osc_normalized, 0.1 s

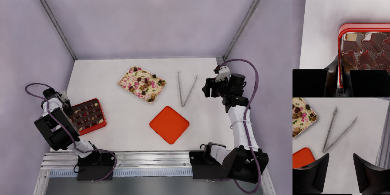R 330 -314 219, 83 23 -51, 26 -97 0, 61. L 245 485 58, 30 12 -95, 38 -92 0, 8. Camera -158 17 966, 50 1 -87, -1 -100 -2

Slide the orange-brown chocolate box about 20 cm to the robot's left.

[0.000, 0.000, 0.000, 0.000, 0.000, 0.000, -0.25, 0.000, 0.000, 0.000, 0.000, 0.000, 0.000, 1.00]
